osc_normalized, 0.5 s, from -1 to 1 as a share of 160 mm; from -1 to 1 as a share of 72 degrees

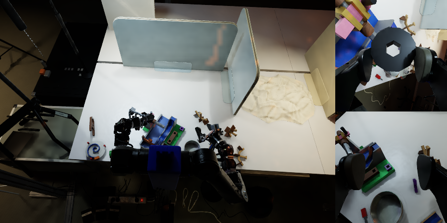R 280 -204 232, 80 49 -33, 44 -87 -23, 71. L 320 104 222, 49 -63 -61, 15 -63 76, 58. Camera -200 -13 1278, 48 1 -88, 4 -100 1

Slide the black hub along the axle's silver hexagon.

[0.140, 0.537, -0.079, 0.014, -0.338, 0.257, -0.72, 0.122, -0.569, -0.010, -0.142, 0.005, -0.087, -0.06]
